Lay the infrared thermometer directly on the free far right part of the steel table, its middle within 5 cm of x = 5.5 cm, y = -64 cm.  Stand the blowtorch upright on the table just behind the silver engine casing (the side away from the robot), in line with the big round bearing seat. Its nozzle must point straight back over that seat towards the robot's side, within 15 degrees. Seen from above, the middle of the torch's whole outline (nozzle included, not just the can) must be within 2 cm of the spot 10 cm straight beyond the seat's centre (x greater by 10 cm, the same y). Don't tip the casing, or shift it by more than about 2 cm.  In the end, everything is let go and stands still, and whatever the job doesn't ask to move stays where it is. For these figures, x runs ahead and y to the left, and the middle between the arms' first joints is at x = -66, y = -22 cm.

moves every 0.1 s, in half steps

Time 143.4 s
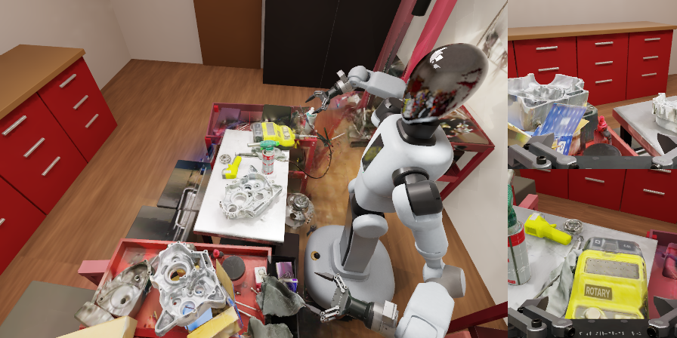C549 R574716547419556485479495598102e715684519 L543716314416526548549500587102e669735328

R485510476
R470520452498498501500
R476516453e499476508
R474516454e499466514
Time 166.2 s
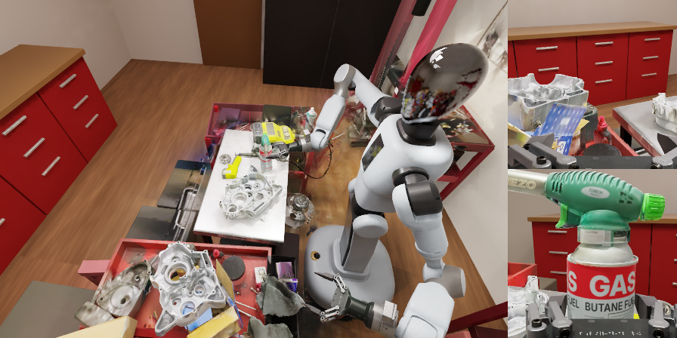C549 R515746489403509479479501598066e624672557 L543716314416526548549500587102e669735328

R501520502504494515490e472524492
R501514502
R502504499
R502504499
R502504499
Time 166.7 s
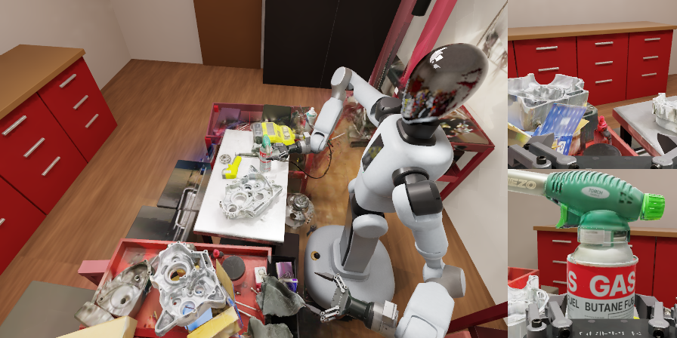C549 R515748489403506477477499597066e621675556 L543716314416526548549500587102e669735328

R502502496
hold
hold
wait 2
R500504500
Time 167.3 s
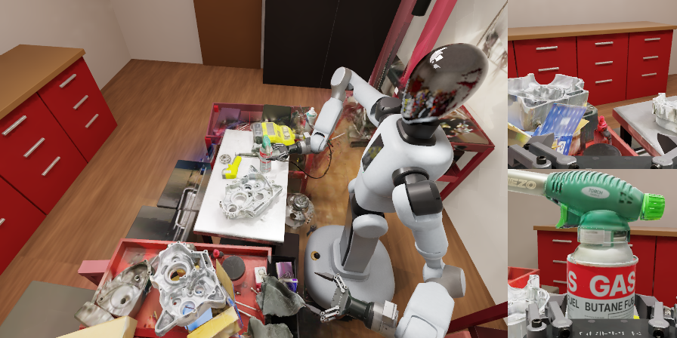C549 R515748489403506477477499597066e621675556 L543716314416526548549500587102e669735328

R500508500
R500510500
R500510503
R498510501
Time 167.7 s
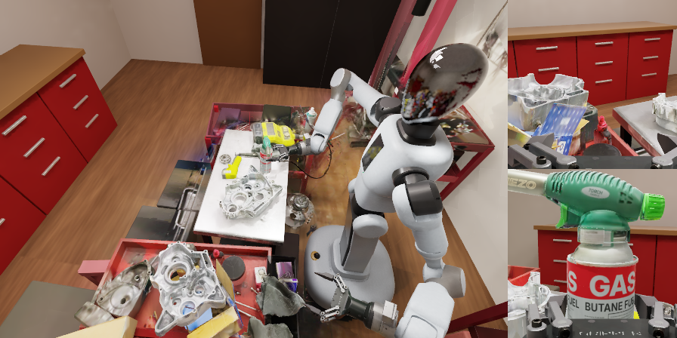C549 R515750489403506477477499597066e621676556 L543716314416526548549500587102e669735328

R498510501
R498510501
R498508501
R498508501
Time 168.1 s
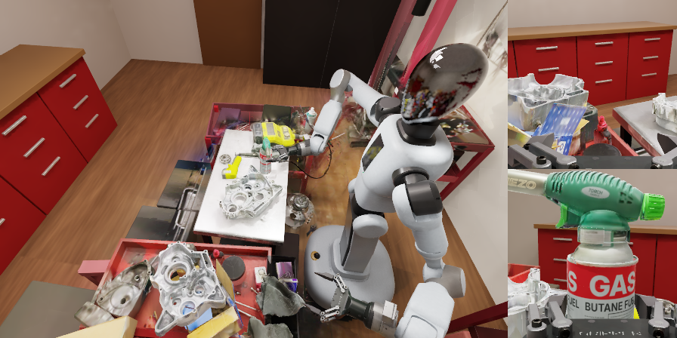C549 R515751489403506477477499597066e620677555 L543716314416526548549500587102e669735328

R500508503
R501508504
R501508504
R501506504
R501506504
R501506504
R501506504
R501506502
R501506502
R501506502
R500500500
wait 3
R500500500500500500537
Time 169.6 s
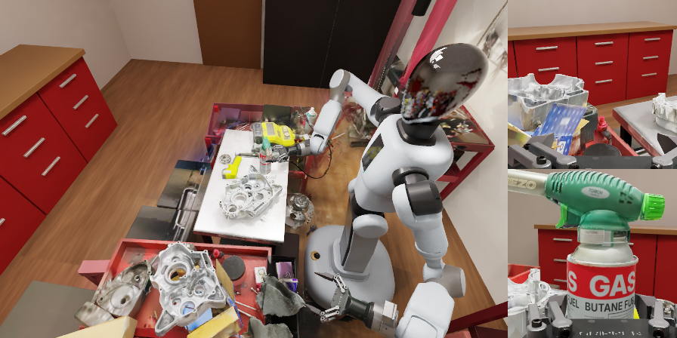C549 R515751489403506477477499597067e620677555 L543716314416526548549500587102e669735328

R500500500500500500537
R500498500500500500533
R500498500498500501515
hold
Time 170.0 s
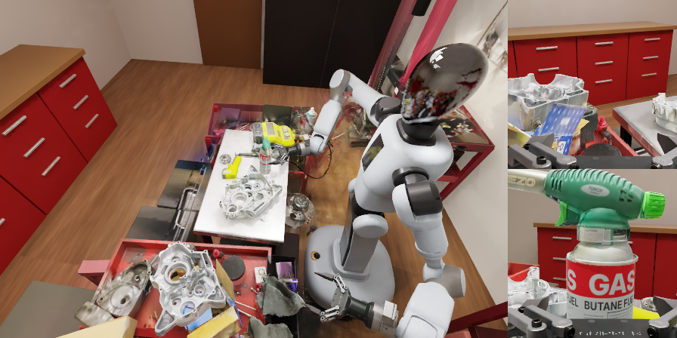C549 R515751489403506477477499597101e620677555 L543716314416526548549500587102e669735328

hold
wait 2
R500500500499508493500
R501500502500516487500
R500494497497522484500
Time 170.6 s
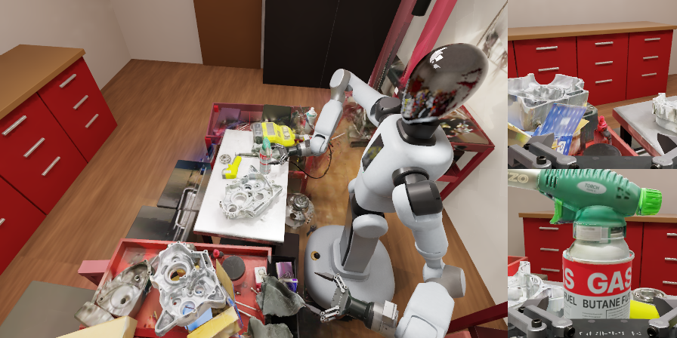C549 R515752491402513486486500599102e619677555 L543716314416526548549500587102e669735328

R499494498496526480500e457476489
R498494491496526480500e442472484
R498492486499524480500
R501496489498526479500
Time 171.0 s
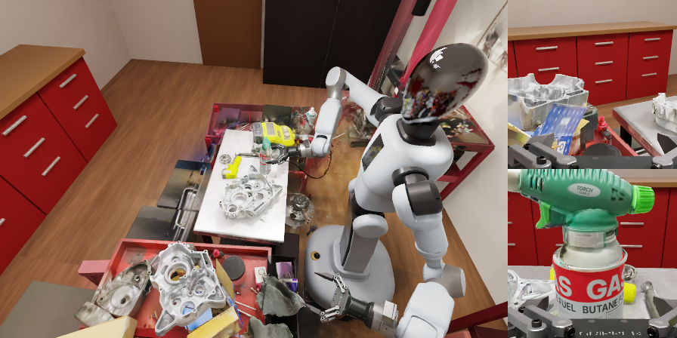C549 R515753492404529507508503600102e611673553 L543716314416526548549500587102e669735328

R498492488496526480500
R497490487496526480500e437480472
R497492490498526479500e433476468
R492488488499524480500
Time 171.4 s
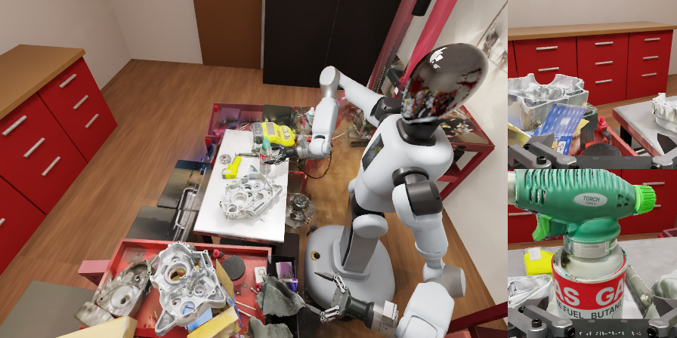C549 R516754493414545526530501596102e600671548 L543716314416526548549500587102e669735328

R494490492497524481500
R492490491498514491500
R491490492e481486487
Re489488493
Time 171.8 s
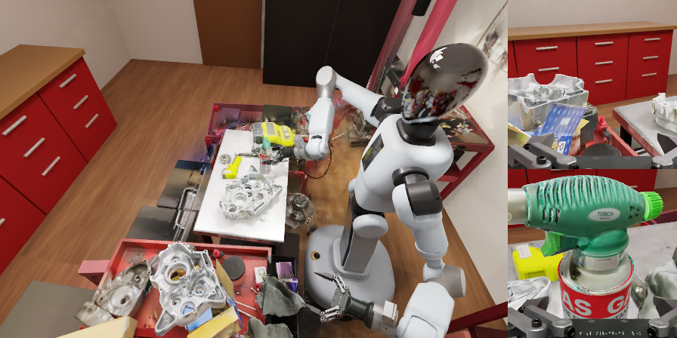C549 R516753492420550533538501593102e594669544 L543716314416526548549500587102e669735328

hold
hold
hold
R499498498500498500460
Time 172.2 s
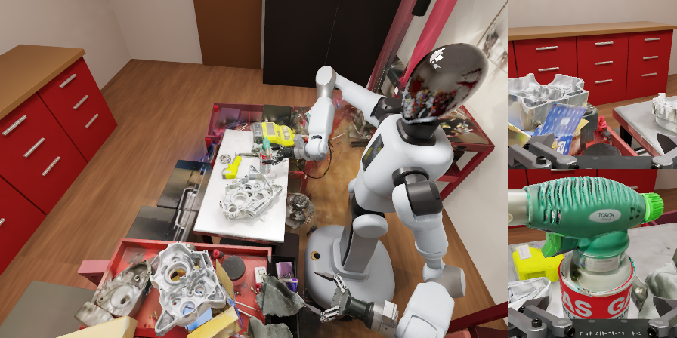C549 R515753492420550532538500593097e594669544 L543716314416526548549500587102e669735328

R500498500500498500460
R501500502502500499460
R503502500502500499460
R500502500500500500460
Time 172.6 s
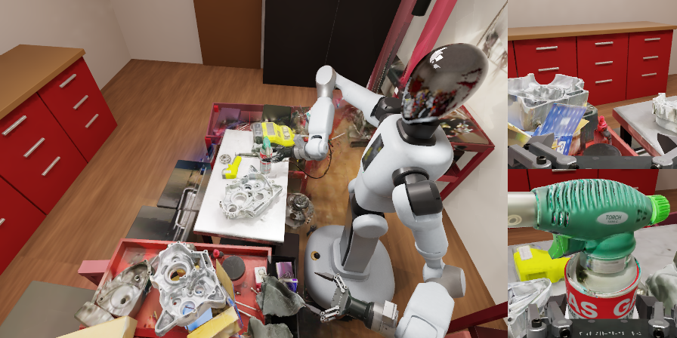C549 R515752492420550532537500593066e594668544 L543716314416526548549500587102e669735328

R500502500500500500460
R500502500500500500460
R495484497500498500490
R489464493500494500490
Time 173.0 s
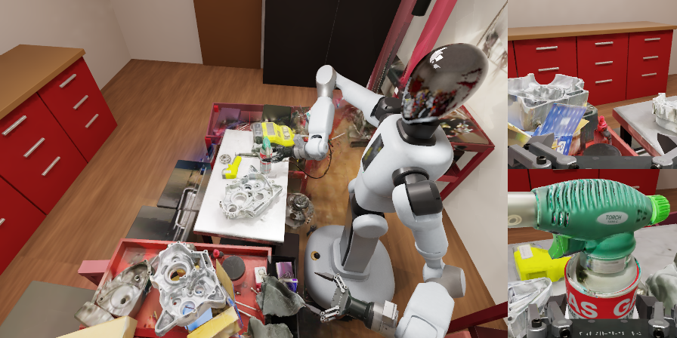C549 R515752491420551532536499593066e594667544 L543716314416526548549500587102e669735328

R481436487498492501490
R470410483498490504490e520444512
R463392479500488506490e526438512
R463384479500486506490
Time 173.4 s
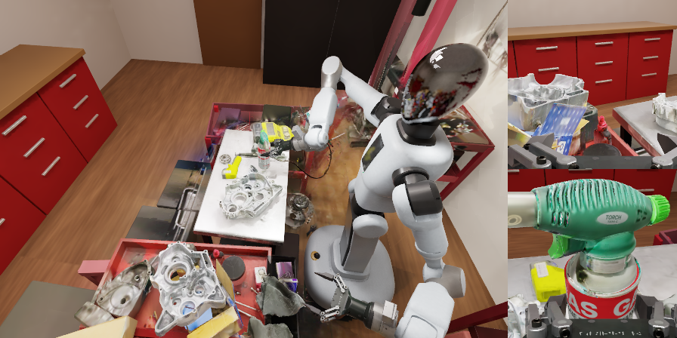C549 R511738488419552526529498596066e599659546 L543716314416526548549500587102e669735328

R474422485498492507490
R485458494498498507490
R496490498
R496490498
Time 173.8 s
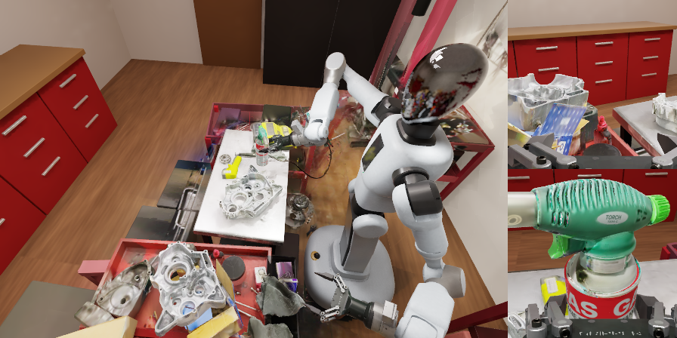C549 R509732487417551523527500596066e601655548 L543716314416526548549500587102e669735328

R494488500
R494488500
R496490498
R497492497
R499496498
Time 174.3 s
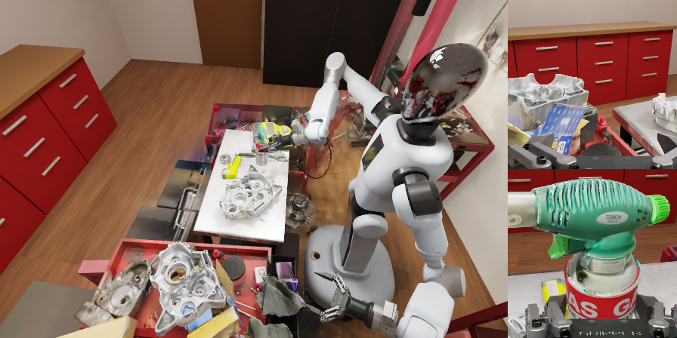C549 R509731487417550523527500596066e602655548 L543716314416526548549500587102e669735328

hold
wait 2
R474496485500490500490
R450492469500478500490
R436490468501474502490
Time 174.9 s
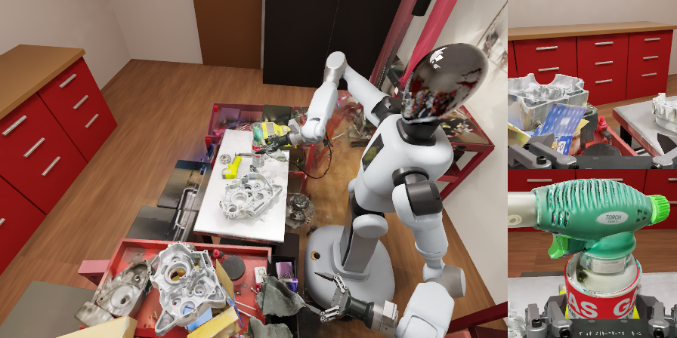C549 R503730482415550514516500599066e602654548 L543716314416526548549500587102e669735328

R436490471501476502490
R442492475500480500490
R441490471500478500490
R439492468500474500490
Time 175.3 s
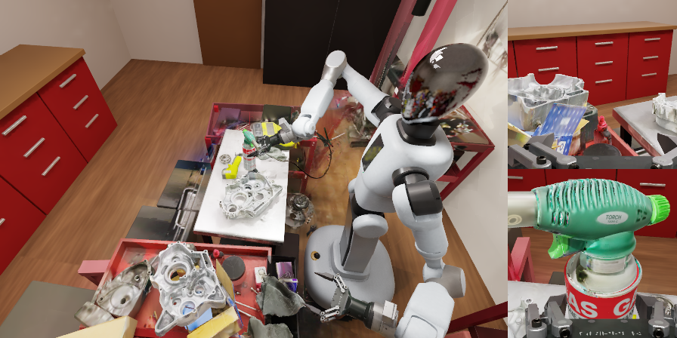C549 R492728475414551498498501600066e601653547 L543716314416526548549500587102e669735328

R443492473501478502490
R441490474501478502490
R436492465500474500490
R441490474500478500490
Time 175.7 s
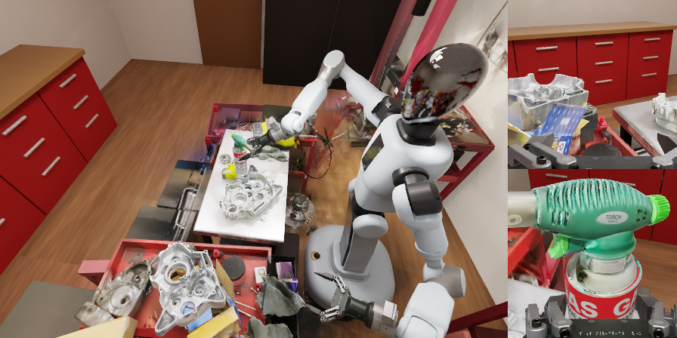C549 R480727467416551482480501598066e597652544 L543716314416526548549500587102e669735328

R441492474501480502490
R439494465501476502490
R446496470500478500490
R444500474500478500490e469510479
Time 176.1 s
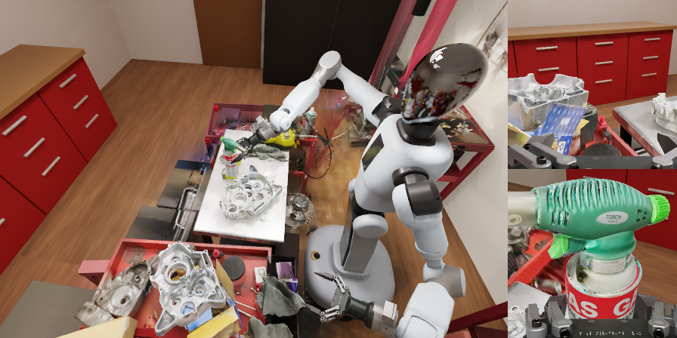C549 R470726460420550468463500593066e592651540 L543716314416526548549500587102e669735328

R440502467500474500490e461514473
R449502470500480500490
R447502472500480500490
R445504463499472498490
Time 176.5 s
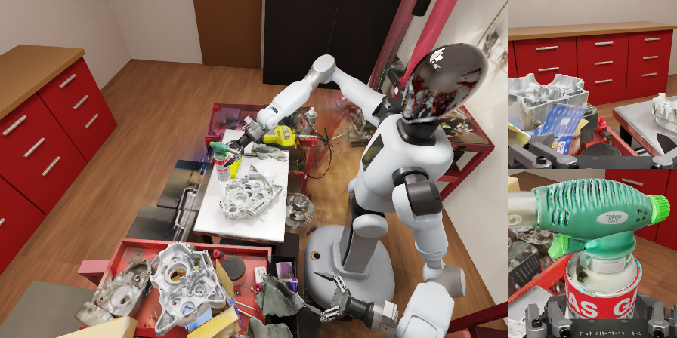C549 R461726452428550453446500584066e584653535 L543716314416526548549500587102e669735328

R451504473500480500490
R448506476498482501490
R448512460497472500490
R457510468500480500490
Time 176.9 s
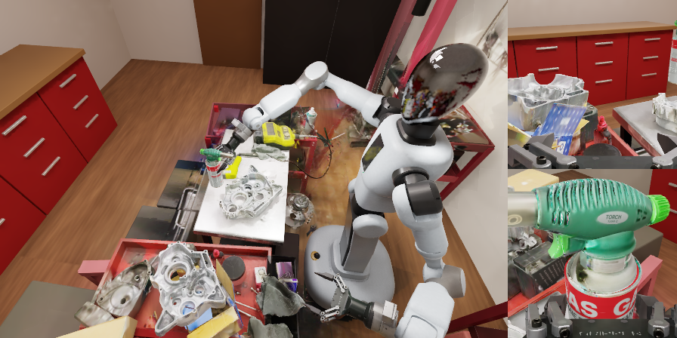C549 R452728444437550440431501573066e575656525 L543716314416526548549500587102e669735328

R458518475501482502490
R463532463498474501490
R469536466499480498490
R482550481500488500490
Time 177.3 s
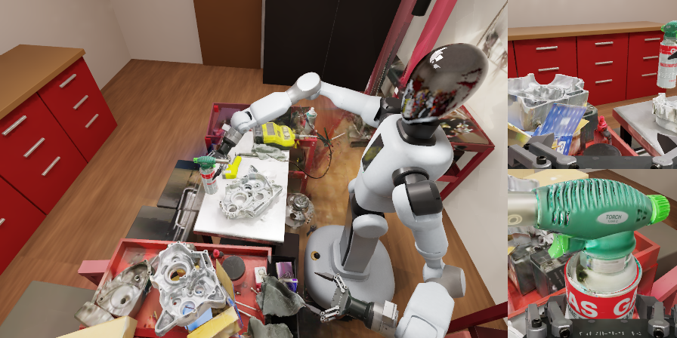C549 R447733437447550431421500561066e567663514 L543716314416526548549500587102e669735328

R494558487498490501490
R504572483499490498490
R504550486500494497490
R505532493
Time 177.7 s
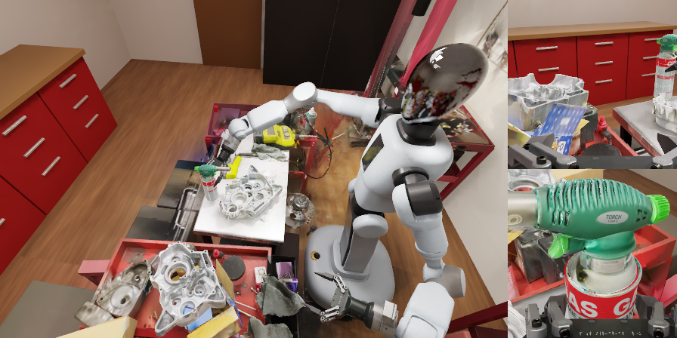C549 R447743435452550428417500556066e564670508 L543716314416526548549500587102e669735328

R507528496
R513536497
R513534497
R508524501
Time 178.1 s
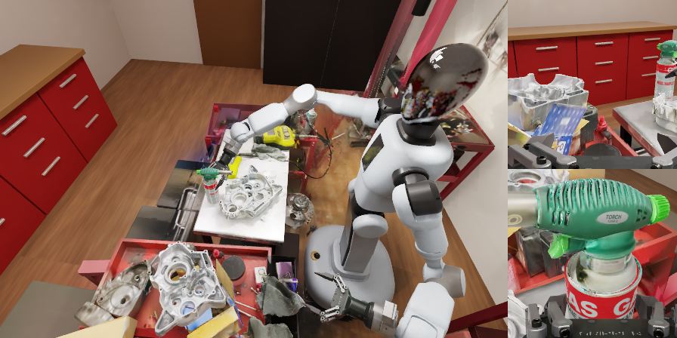C549 R449748434452550428417500556066e564672508 L543716314416526548549500587102e669735328

R507518499
R506516500e498498494
R504514499e496496493
R503512497
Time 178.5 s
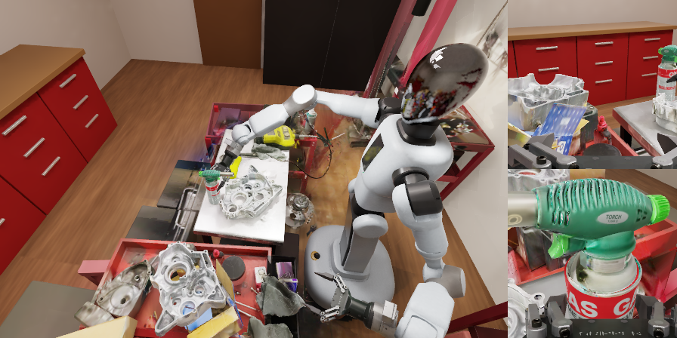C549 R451752435452551429417500556066e564672508 L543716314416526548549500587102e669735328

R503506495
R503508495
R505508496
R502508499
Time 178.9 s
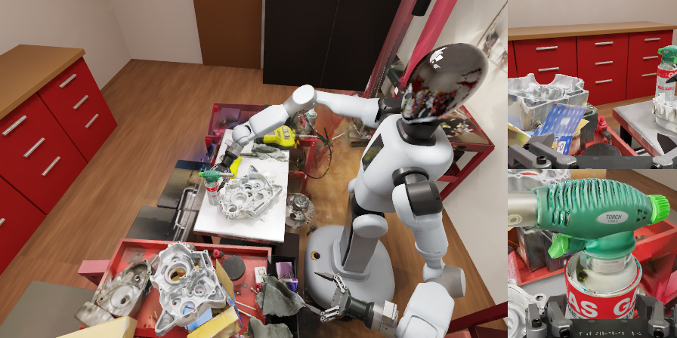C549 R451752434451550428417500556066e564673508 L543716314416526548549500587102e669735328

R503506500
R503506500
R503506500
R503506500
R503506500
R502506499
R502506499
R503506500
R503504500
R503504500
R502504499
R502504499
R501504502
hold
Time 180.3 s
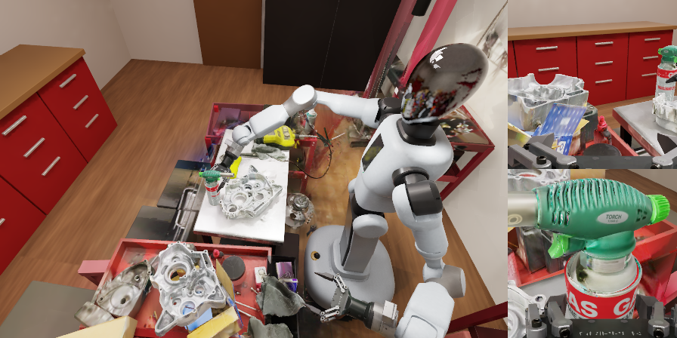C549 R451752434451550428417500556066e564673508 L543716314416526548549500587102e669735328

R500504500500500500537
R502504499500498500537
R500502500500498500532
R496492501500500503514
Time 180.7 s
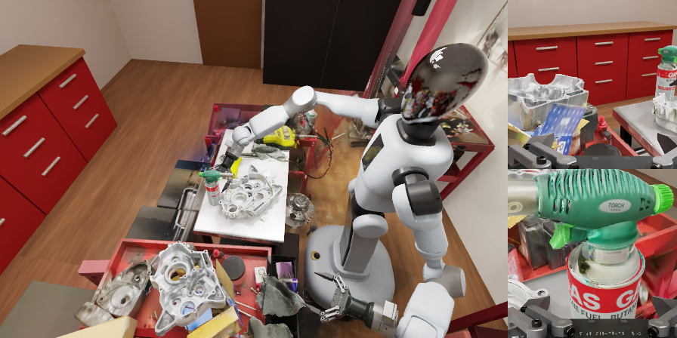C549 R451754434452550428417501556100e564674508 L543716314416526548549500587102e669735328

R496490501
R499492498
R497494503
R497496503
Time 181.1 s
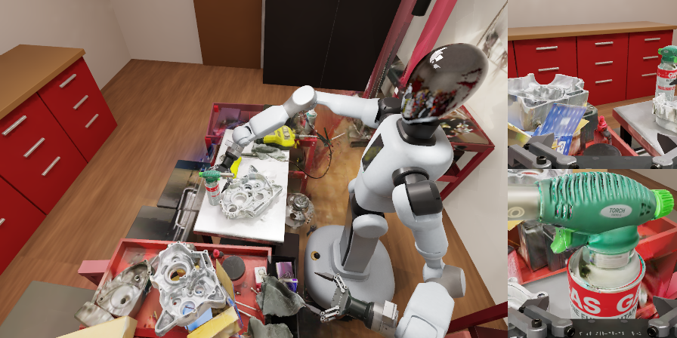C549 R451753434452550428417500556101e564673509 L543716314416526548549500587102e669735328

R507488515
R518478527
R528464545
R537460553
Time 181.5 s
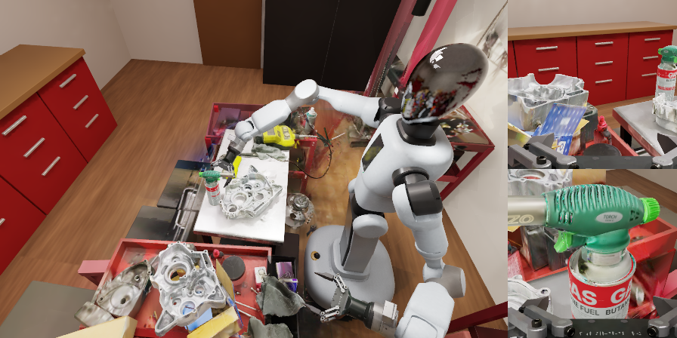C549 R455748440451549428417500556101e568668515 L543716314416526548549500587102e669735328

R543454560
R546450561
R528468536
R512490511
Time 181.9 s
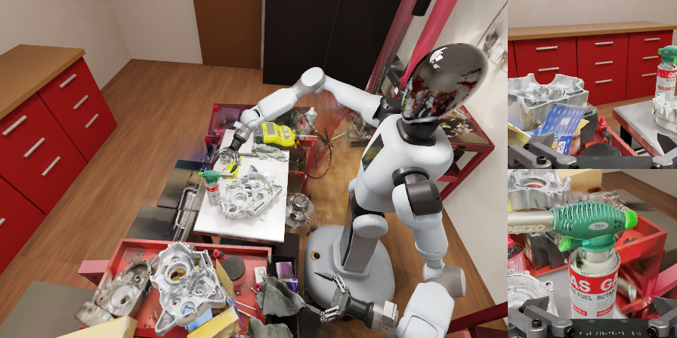C549 R461740450451549428417499556101e574661525 L543716314416526548549500587102e669735328

R508506494
R505506496
R503506497
R503506497
R503504497
R503504497
R503502497
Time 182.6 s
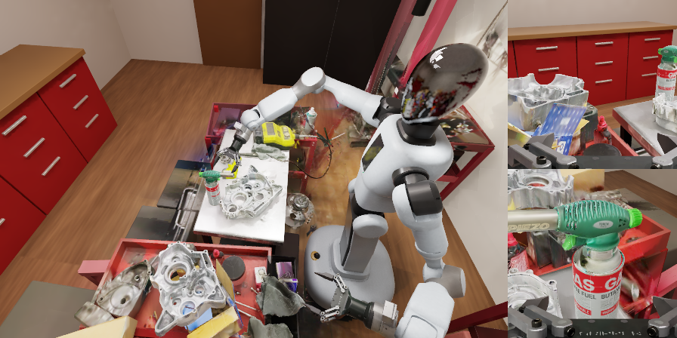C549 R461740450451549428417500556101e574661525 L543716314416526548549500587102e669735328

hold
hold
hold
hold
R509504529509498498463
